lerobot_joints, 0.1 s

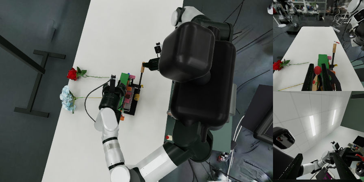R joints -33 -52 93 -111 129 96 108, 194 -107 405, 61 37 70, 73 7 -68, 79. L joints -70 64 -66 -102 -50 -30 -20, 357 3 311, 4 -87 -49, -100 -4 0, 17. Camera 198 234 1250, 5 -22 -97, -98 -22 0
{"right_j1.pos": -33.2, "right_j2.pos": -51.9, "right_j3.pos": 92.9, "right_j4.pos": -111.4, "right_j5.pos": 129.0, "right_j6.pos": 95.7, "right_j7.pos": 107.7, "right_grip.pos": 90, "left_j1.pos": -69.9, "left_j2.pos": 64.2, "left_j3.pos": -66.5, "left_j4.pos": -102.4, "left_j5.pos": -50.1, "left_j6.pos": -30.0, "left_j7.pos": -20.4, "left_grip.pos": 19}

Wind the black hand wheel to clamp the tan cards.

{"right_j1.pos": -33.2, "right_j2.pos": -51.9, "right_j3.pos": 92.9, "right_j4.pos": -111.4, "right_j5.pos": 129.0, "right_j6.pos": 95.7, "right_j7.pos": 107.7, "right_grip.pos": 90, "left_j1.pos": -70.2, "left_j2.pos": 64.6, "left_j3.pos": -67.3, "left_j4.pos": -103.9, "left_j5.pos": -51.0, "left_j6.pos": -28.7, "left_j7.pos": -21.5, "left_grip.pos": 11}
